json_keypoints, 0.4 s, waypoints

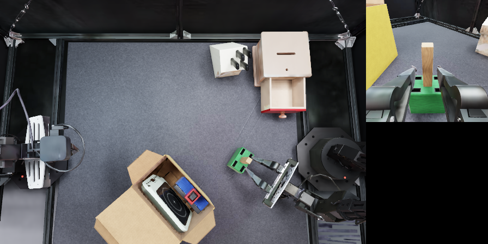R -18 -205 107, 55 81 -19, 83 -56 -1, 30. L 17 267 228, 4 -45 -89, 99 10 -1, 0. Camera -3 -1 857, 14 0 -99, 0 -100 0
{"right": {"points": [-84.4, -302.8, 130.0, -39.0, -191.2, 107.6, 2.1, -219.0, 107.1]}, "left": {"points": [12.4, 320.4, 335.5, 27.0, 267.9, 228.1, 7.1, 265.9, 228.3]}}

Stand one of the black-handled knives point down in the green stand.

{"right": {"points": [-106.3, -328.1, 173.7, -50.9, -220.7, 153.7, -13.2, -252.5, 148.6]}, "left": {"points": [12.6, 320.4, 335.5, 27.0, 267.8, 228.1, 7.1, 265.8, 228.3]}}
